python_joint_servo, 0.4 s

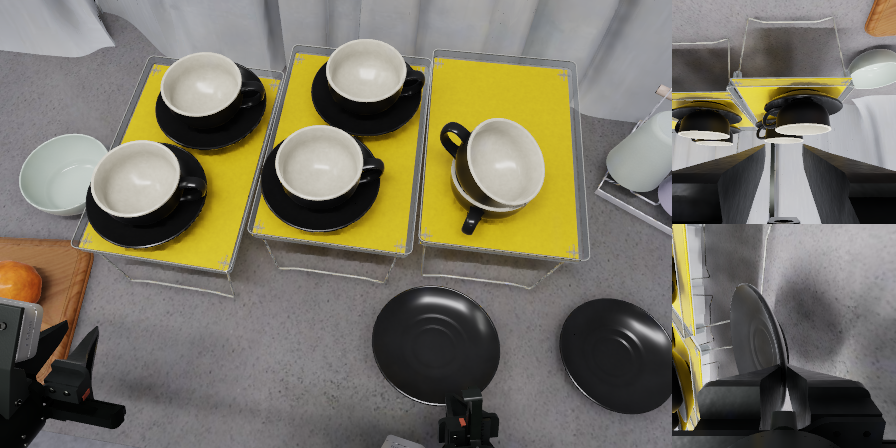R joints 51 94 5 41 35 -57, 227 -132 113, 77 6 -64, -64 -4 -77, 5. L joints 9 41 25 -17 14 10, 276 241 259, 80 -16 -57, 20 98 0, 29. Camera 149 -9 752, 43 1 -90, -2 -100 -2
right.servo_j([0.887, 1.638, 0.092, 0.709, 0.611, -1.001])
right.gripper.move(0.005)
left.servo_j([0.150, 0.715, 0.433, -0.292, 0.251, 0.172])
left.gripper.move(0.029)

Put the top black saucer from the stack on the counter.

right.servo_j([0.809, 1.985, 0.198, 1.184, 0.159, -1.444])
right.gripper.move(0.000)
left.gripper.move(0.030)
